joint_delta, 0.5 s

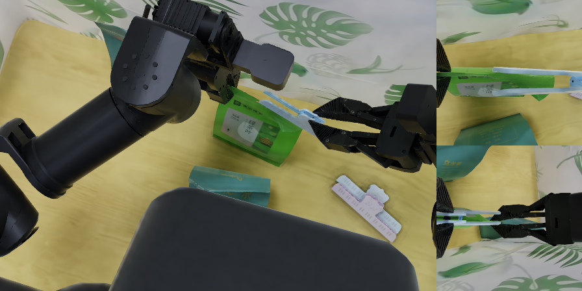R joints 3 -22 11 -120 17 30 78, 353 -55 278, 9 79 -60, 99 -12 -1, 13. L joints -15 21 -36 -110 -62 36 -96, 380 93 202, 3 -21 -98, -99 11 -5, 3. Camera 110 25 1078, 19 6 -98, 31 -95 0

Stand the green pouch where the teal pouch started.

R467519554576496476458487 L500499498501502499496497
